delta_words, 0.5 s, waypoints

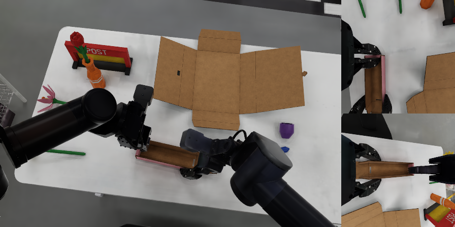R 51 907 206, -48 87 12, 25 0 97, 62. L -98 899 247, 0 100 1, 97 0 -24, 8. Camera 926, 0 93 37, 100 0 0

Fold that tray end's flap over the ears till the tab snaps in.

R right 16 up 3 near 4 tipnear 1 tipright 7 open 17 L left 1 near 1 tipaway 0 close 8
